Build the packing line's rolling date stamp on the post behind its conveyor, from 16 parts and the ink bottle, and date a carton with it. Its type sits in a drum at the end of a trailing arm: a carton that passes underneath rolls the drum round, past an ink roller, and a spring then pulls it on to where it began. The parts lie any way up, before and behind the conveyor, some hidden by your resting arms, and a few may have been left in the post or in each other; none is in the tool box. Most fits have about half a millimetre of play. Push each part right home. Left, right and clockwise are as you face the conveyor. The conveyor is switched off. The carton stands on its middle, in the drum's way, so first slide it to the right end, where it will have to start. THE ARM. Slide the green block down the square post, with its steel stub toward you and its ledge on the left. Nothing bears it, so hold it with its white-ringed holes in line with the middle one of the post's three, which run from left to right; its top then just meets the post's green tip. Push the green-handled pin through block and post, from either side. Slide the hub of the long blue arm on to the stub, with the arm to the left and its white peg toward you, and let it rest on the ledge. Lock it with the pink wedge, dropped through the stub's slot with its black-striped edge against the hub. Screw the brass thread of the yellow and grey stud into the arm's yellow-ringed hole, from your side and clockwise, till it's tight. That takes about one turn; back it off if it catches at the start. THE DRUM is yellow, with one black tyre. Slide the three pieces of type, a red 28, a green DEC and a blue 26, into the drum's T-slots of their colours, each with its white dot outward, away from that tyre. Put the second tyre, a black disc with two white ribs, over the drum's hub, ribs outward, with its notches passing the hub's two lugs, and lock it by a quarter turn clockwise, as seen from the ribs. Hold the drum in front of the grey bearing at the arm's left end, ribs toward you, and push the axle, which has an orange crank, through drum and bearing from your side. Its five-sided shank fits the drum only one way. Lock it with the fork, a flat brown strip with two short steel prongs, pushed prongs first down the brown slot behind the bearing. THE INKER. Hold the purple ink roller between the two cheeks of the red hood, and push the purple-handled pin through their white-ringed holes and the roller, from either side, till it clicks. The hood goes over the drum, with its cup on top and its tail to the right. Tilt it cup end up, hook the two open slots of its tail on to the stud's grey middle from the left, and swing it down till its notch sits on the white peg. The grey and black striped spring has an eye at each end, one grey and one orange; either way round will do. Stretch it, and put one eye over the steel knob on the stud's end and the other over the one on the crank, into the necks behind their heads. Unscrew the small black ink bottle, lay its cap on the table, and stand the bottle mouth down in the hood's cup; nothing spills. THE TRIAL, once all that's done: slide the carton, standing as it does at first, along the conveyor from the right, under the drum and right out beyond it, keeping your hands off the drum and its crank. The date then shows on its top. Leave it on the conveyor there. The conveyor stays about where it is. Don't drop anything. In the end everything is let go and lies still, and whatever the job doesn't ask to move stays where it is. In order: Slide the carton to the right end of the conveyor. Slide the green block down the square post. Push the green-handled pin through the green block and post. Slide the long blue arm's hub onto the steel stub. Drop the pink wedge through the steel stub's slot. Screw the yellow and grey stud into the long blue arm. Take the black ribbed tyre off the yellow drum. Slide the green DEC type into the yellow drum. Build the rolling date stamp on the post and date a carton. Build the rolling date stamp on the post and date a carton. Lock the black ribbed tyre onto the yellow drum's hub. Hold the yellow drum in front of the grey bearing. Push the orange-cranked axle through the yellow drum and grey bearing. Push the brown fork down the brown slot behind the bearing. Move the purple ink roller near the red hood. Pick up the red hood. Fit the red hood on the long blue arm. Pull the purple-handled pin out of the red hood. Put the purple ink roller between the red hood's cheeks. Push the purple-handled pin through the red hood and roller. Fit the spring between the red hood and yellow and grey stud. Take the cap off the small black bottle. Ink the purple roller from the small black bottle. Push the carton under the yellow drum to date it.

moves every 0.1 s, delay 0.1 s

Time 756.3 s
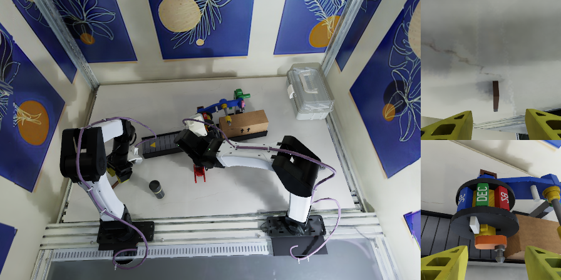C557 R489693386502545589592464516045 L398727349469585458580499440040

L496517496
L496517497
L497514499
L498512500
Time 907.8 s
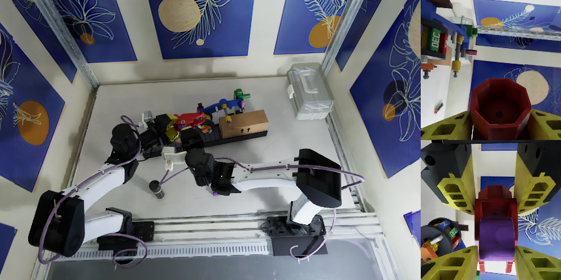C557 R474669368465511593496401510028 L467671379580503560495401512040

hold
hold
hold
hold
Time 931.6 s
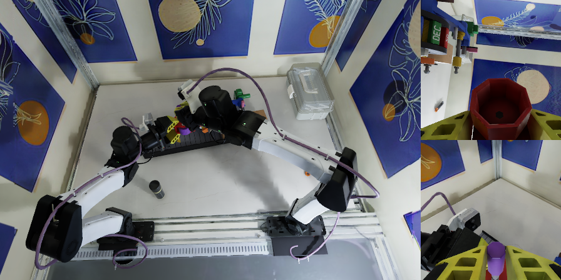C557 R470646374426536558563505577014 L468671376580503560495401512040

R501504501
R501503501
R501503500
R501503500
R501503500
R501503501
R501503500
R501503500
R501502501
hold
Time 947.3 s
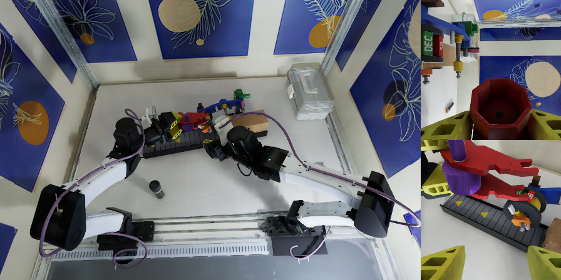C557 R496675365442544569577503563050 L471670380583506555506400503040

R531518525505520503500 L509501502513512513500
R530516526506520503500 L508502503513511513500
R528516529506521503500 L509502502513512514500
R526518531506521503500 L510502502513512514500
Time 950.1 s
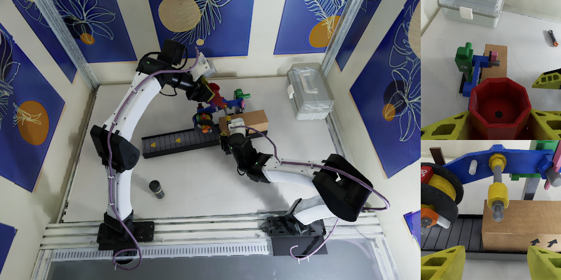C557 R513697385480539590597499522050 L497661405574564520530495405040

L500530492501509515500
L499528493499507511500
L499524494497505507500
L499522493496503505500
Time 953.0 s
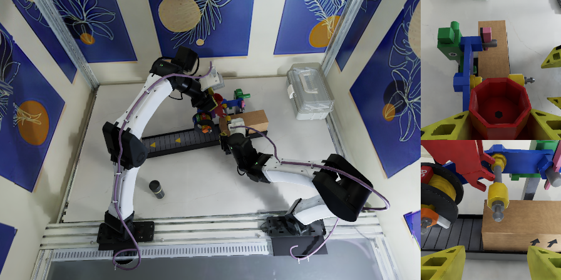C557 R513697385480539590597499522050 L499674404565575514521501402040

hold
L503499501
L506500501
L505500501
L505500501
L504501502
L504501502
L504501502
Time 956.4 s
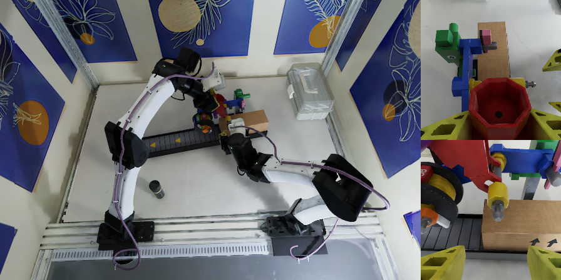C557 R513697385480539590597499522050 L501675404565574514520500402040

L498497499
L498497499
L498497499
L498497499
L499497498
L499497498
L499497498
L499497499
L499497499
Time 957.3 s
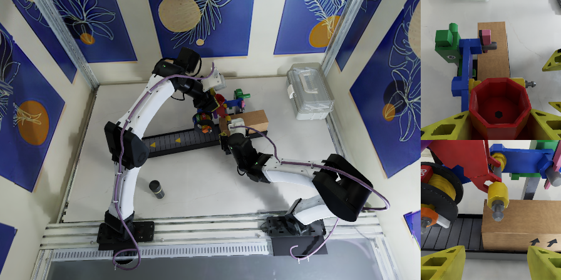C557 R513697385480539590597499522050 L500675404565574514520500402040

L499497499
L499498499
L499498499
L499498499
L499498500
hold
L500498500
L500498499
L501498500
L501498501
L503499501
L505500501
L507501502
L508502502
L508502502
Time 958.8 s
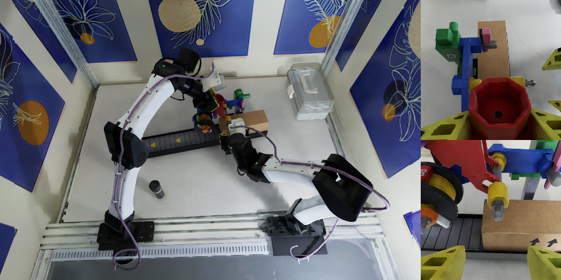C557 R513697385480539590597499522050 L500674404565575514521501402040

L508503502
L508503502
L508503502
L508503502
L508503502
L507503502
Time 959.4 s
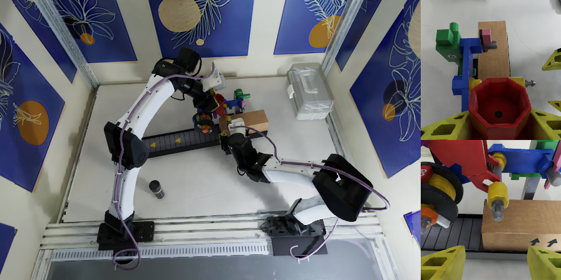C557 R513697385480539590597499522050 L500674404565575515521501402040

L506505503
L505507503
L505507503
L505506503
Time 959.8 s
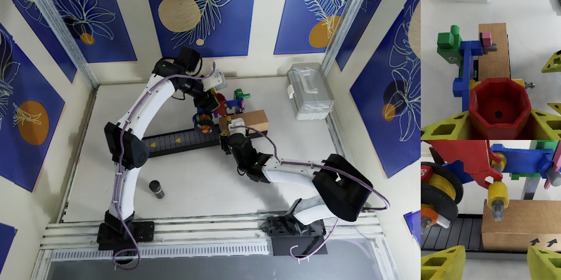C557 R513697385480539590597499522050 L501673404565575515521502402040

L504506502
L503503502
hold
hold
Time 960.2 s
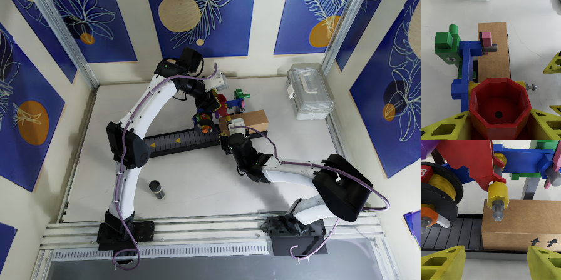C557 R513697385480539590597499522050 L502675404565575515521501402040

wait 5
L502501501
L504503501500500498500
L501505502501500494500
L498506502502500490500
L496503501502499491500
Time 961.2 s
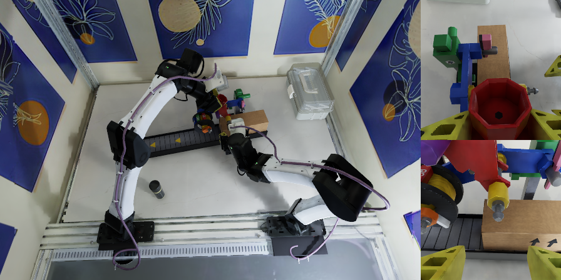C557 R513697385480539590597499522050 L503676404567573514520500402040

L496503501502499491500
L495503501503499490500
L496503500503500491500
L496503500504499490500
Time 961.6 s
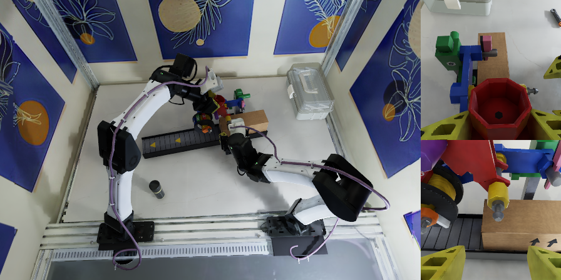C557 R513697385480539590597499522050 L501677404575565515520499402040

L495503500503499490500
L496503500504499491500
L498502501503499495500
L500501501502499498500
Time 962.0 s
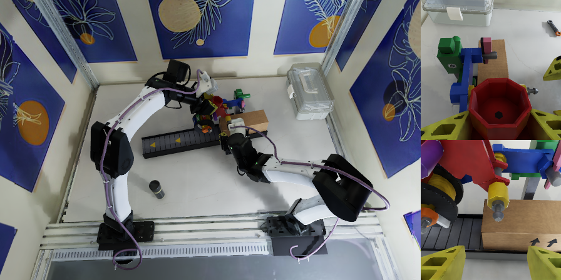C557 R513697385480539590597499522050 L499678404581557516520499402040

hold
hold
L499502500503499496500
L498504499504499492500
L496505498505499488500
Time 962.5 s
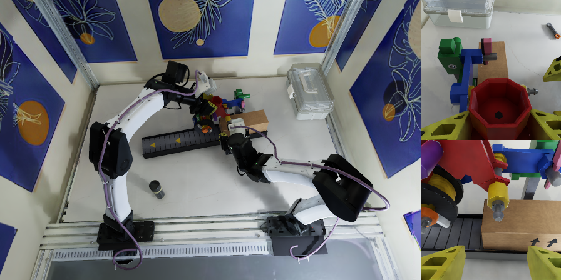C557 R513697385480539590597499522050 L499678404582554517520499402040

L496505498505500486500
L496505499504500485500
L496505499503500486500
L497504499503499489500
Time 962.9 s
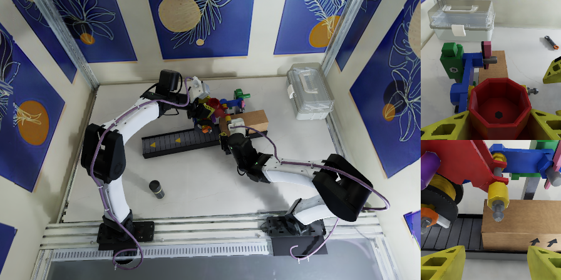C557 R513697385480539590597499522050 L497680403589541518520500402040

L498503499503499490500
L497503499503498491500
L497503499503498491500
L498502499502498494500
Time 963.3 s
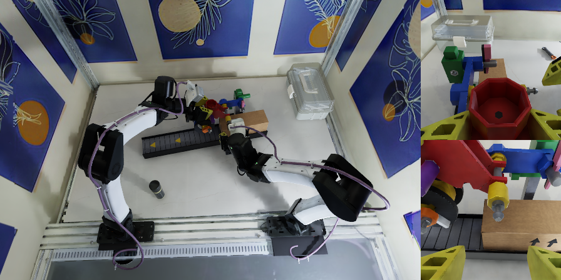C557 R513697385480539590597499522050 L495682403594529518519500402040

L500500500501498497500
hold
hold
hold
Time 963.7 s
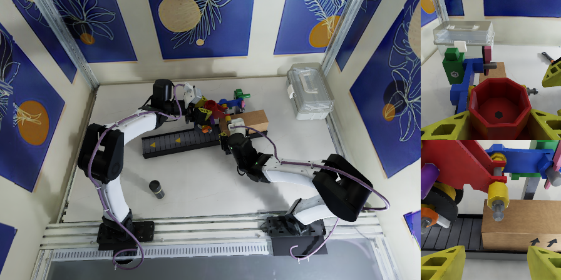C557 R513697385480539590597499522050 L495682403595526519520499402040

R515503497495505503500 L501499500501498500516
R529507493490511505500 L501500500501498500516
R542509490486515508500 L492499498501498501510
R548508488485518510500 L481499498499497502500
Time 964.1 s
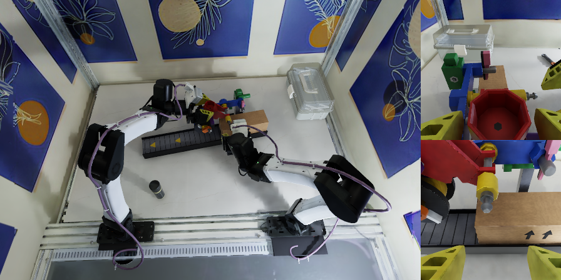C557 R517699385484544588598502517050 L496681403595524519519501402055

R550510488484518510500 L470495496499497502500
R549516486482517509500 L462488494
R535514488485512506500 L468486493
R533512487486512507500 L480490492
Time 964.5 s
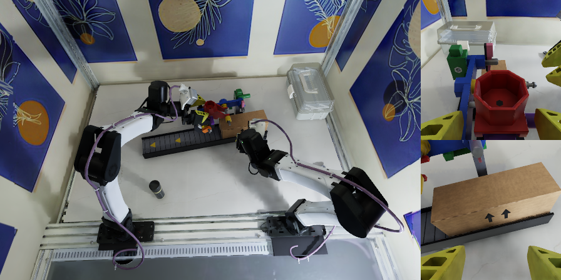C557 R532701383496555584599512497050 L490681403595524521522501402056

R534510486485512508500 L491497491
R528503490489511507500 L494502490497502502500
R530501489489512508500 L494502491497501502500
R530501489488512509500 L494501492497501502500
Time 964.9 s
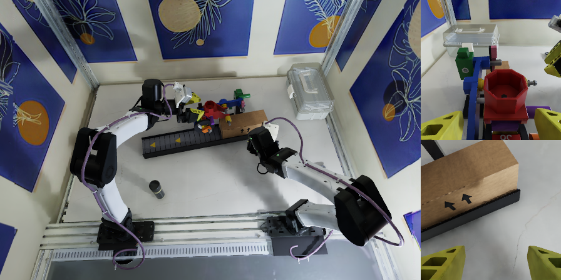C557 R543706380504566575597514482050 L487679403595524522522503403056

R525499491491510508500 L495500493
R528499489490511508500 L497498495
R529501487489512509500 L498499497
R524498491491510507500
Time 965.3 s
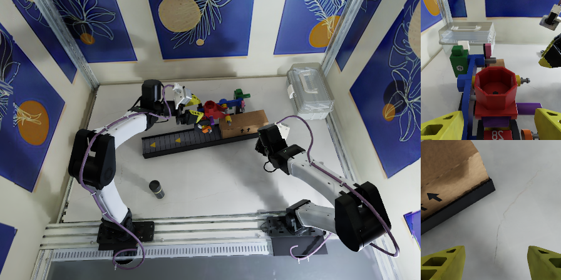C557 R553709377509575566593517468050 L486679400595525520521501402056

R527499489490511508500
R528500488489511509500
R537502486486515510500
R539504484485515510500
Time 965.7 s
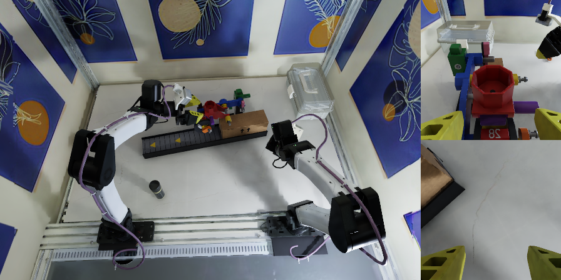C557 R564710375513582556585519452050 L486680400595526520520500402056

R536506483483514511500
R535509481482514511500
R533509481482513511500
R533508481483512511500
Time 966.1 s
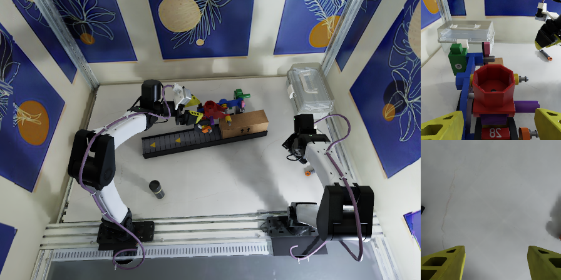C557 R579712372515590540570518431050 L486680400594526520521500402056

R533508480483511512500
R533508480483511512500
R530507481484510512500
R524506482485508511500
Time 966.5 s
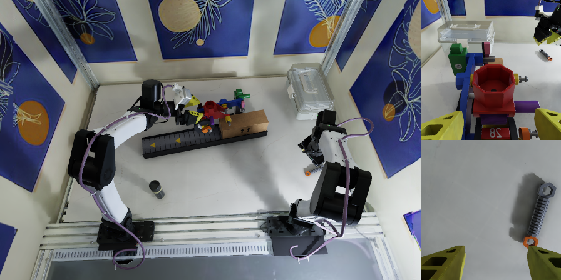C557 R593716368512597523554513417050 L486680400594526520521500402056

R518504484487506510500
R508501487490502508500
R506500488492501507500
R505500488492501506500
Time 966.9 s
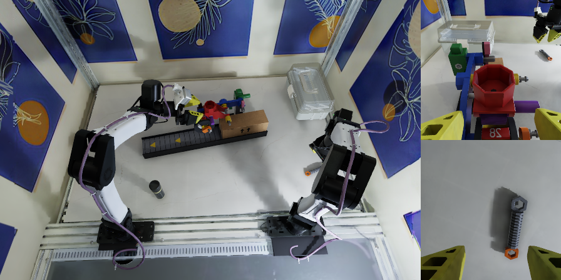C557 R601718366508599512544508411050 L486680400594526520521500402056

R506500489492502506500
R505501489492502506500
R504500489493501506500
R503500489493501506500
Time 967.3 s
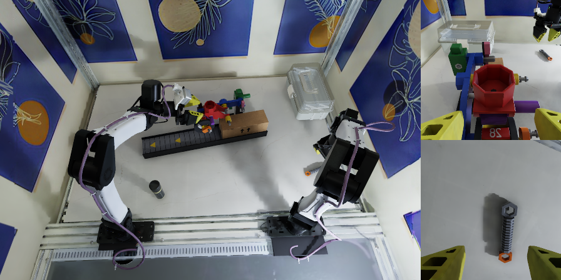C557 R604718365506600508540505408050 L486680400594526520521500402056

R503499490494501505500
R502499490494501505500
R500499491494500505500
R498499491495499505500
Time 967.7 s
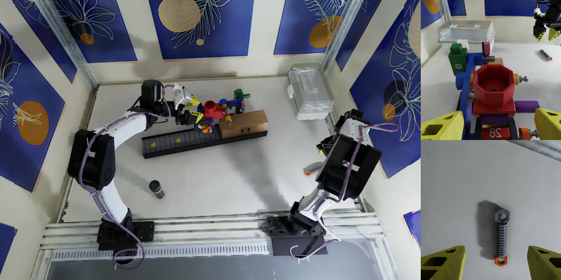C557 R607719364504600505537503407050 L486680400594526520521500402056

R495498492496498504500
R494498491496498504500
R494498492496498504500
R494498492496498504500
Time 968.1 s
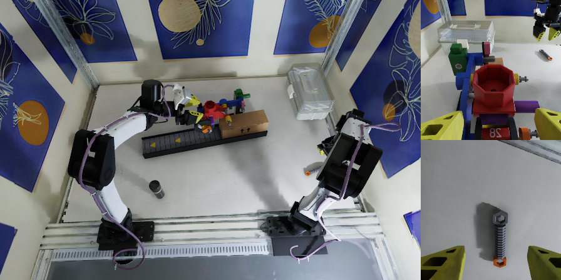C557 R608719364504600504536502407050 L486680400594526520521500402056

R495498493497499504500
R497499495498499503500
R498500497
R498500499
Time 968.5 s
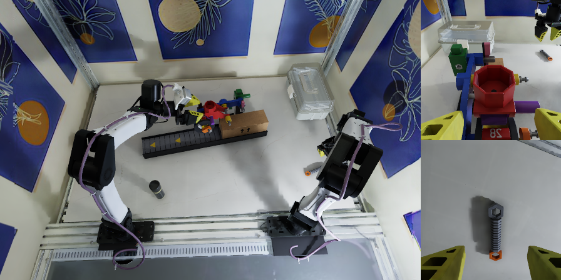C557 R607719362501600501537501407050 L486679400595526520521501402056

hold
hold
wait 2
R496507499498500506500
R491515497495500512500
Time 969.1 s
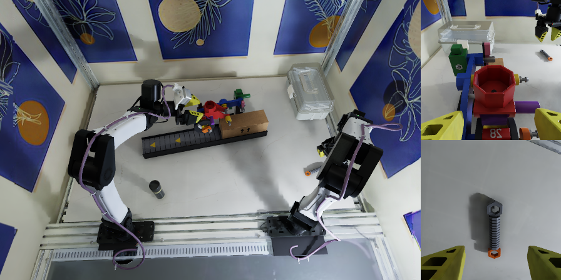C557 R606719362499600500538501407050 L486679400595526520521501402056

R486521495493500517500
R483523493492500519500
R486514494495500514500
R488511495497500510500
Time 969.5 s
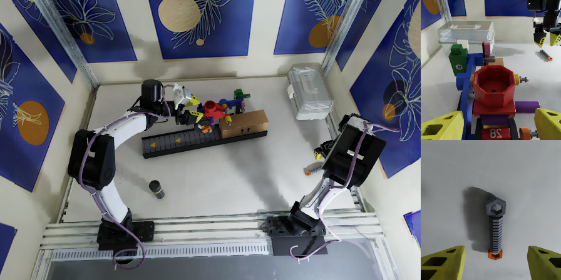C557 R603725361485599493537499407050 L486679400595526520521501402056

R490510495498500508500
R490512495498500507500
R491513494498500506500
R492512494498500504500
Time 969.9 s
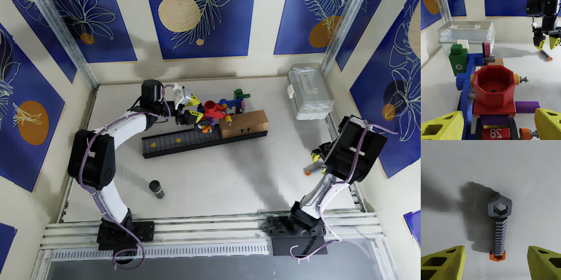C557 R601728361478597491538500407050 L486679400595526520521501402056

R492512495499500503500
R492514494
R492516494
R492516495
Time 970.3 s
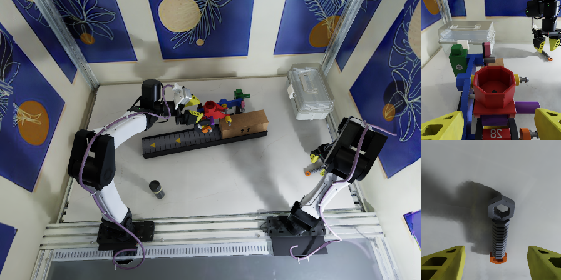C557 R600730360476597491538501407050 L486679400595526520521501402056

R493513496
R494510496
R495508496
R494508496
